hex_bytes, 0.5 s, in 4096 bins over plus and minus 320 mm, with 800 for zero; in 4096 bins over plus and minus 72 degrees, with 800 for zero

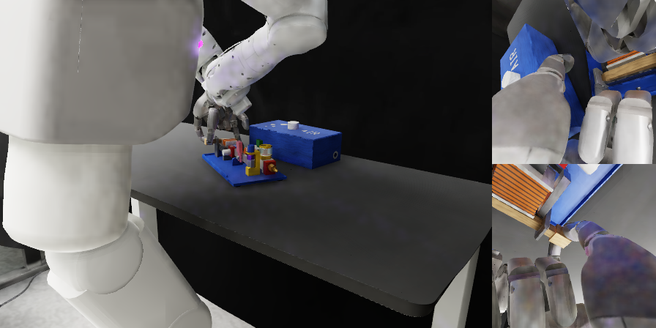R -109 291 1140, 5 100 6, 35 4 -93, 13, tips -38 -89 191, -36 -108 192, -19 -80 97, 0 -82 92, 20 -87 81. L -12 277 1175, 39 38 -84, -28 92 28, 44, tips -47 74 198, -45 127 199, -17 78 100, 1 80 93, 21 82 84. Camera 347, 0 30 95, 100 0 0

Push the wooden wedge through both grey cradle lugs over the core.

8267FF803800800800FFF800800800800800800800800800800800800800800800800800800800800800841800800800800800800800800800800800800800800800
